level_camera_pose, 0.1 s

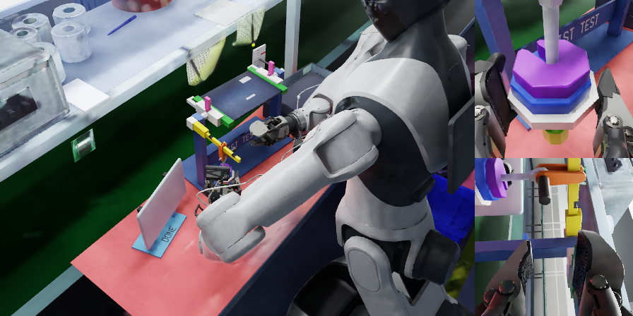R 48 881 999, -85 -7 -53, 5 -100 4, 34. L -40 967 932, 2 0 100, 100 3 -2, 68. Camera 1140, 0 69 72, 100 0 0
R512720500415493447505400504034 L490742483502500600600503498068

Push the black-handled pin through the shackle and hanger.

R515720502415495448504400504034 L490743483502500600600503498052
